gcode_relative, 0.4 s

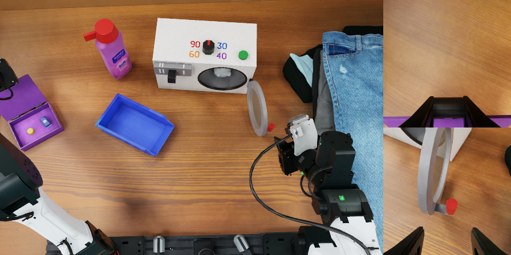R 260 -204 132, 73 26 -63, 35 -94 2, 40. L 440 526 124, 48 27 -84, 50 -87 0, 24. Camera 28 28 894, 33 -1 -95, -2 -100 0

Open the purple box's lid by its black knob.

T1 G91 G1 X15.1 Y-9.5 Z-16.1 A1.1 B-0.7 C2.2 S38.4
T2 G91 G1 X1.2 Y0.6 Z-1.4 A0.0 B0.0 C0.0 S17.2
